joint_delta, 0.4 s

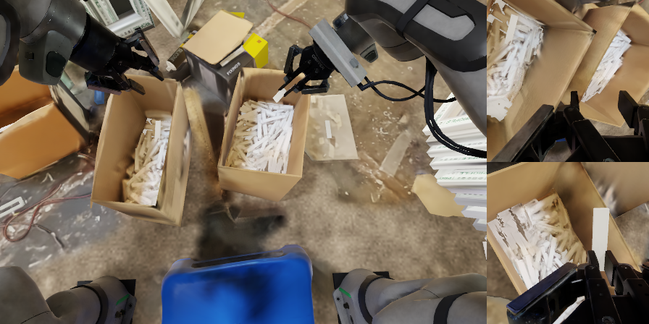R joints 19 4 -9 -113 42 105 32, 506 -138 324, -20 62 -76, 66 66 36, 14. L joints -53 -24 30 -123 -9 116 137, 456 157 434, 10 -41 -91, 37 -83 41, 47. Camera 127 -17 907, 31 -2 -95, -3 -100 1

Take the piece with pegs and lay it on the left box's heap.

R468469478427709466437486 L456571563554297492473507
